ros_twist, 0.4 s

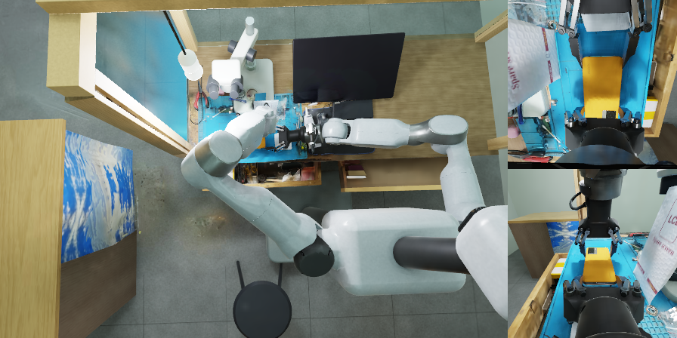R 380 312 21, 0 91 -43, 100 -1 -2, 73. L 381 411 15, -1 29 -96, -100 0 1, 75. Camera 144 357 1164, 10 0 -100, -3 -100 0

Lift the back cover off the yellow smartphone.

right_twist: {linear: {x: 0.002, y: -0.085, z: 0.018}, angular: {x: 0.00, y: 0.00, z: 0.00}}
right_gripper: {position: 0.065}
left_twist: {linear: {x: 0.000, y: 0.000, z: 0.000}, angular: {x: 0.00, y: 0.00, z: 0.00}}
left_gripper: {position: 0.071}
